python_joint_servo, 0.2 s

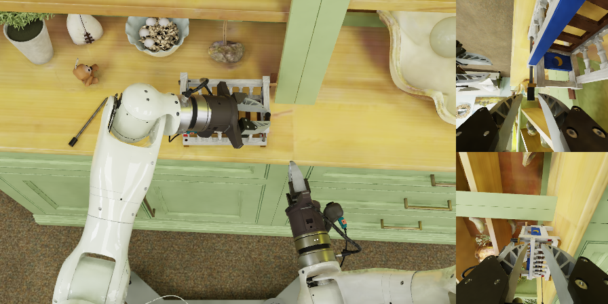R joints -26 -37 -46 -110 -160 -43 77, 463 -165 90, 98 18 -1, 0 -4 -100, 22. L joints 53 -89 -76 -71 -161 -29 75, 554 -103 154, 20 -85 -49, 97 24 -1, 25. Camera 85 -26 1048, 40 0 -92, 0 -100 0
right.servo_j([-0.448, -0.644, -0.796, -1.913, -2.798, -0.748, 1.348])
right.gripper.move(0.022)
left.servo_j([0.918, -1.545, -1.325, -1.237, -2.804, -0.510, 1.302])
left.gripper.move(0.025)

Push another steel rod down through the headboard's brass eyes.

left.servo_j([0.943, -1.503, -1.337, -1.323, -2.806, -0.560, 1.332])
left.gripper.move(0.026)
